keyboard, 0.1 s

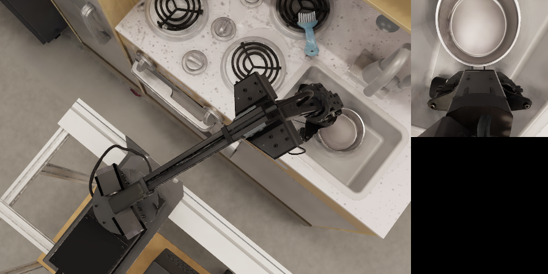R 216 888 184, 1 100 1, -30 1 -96, 44. Camera 842, 0 99 17, 100 0 0

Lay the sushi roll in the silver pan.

> a1 r8 w1
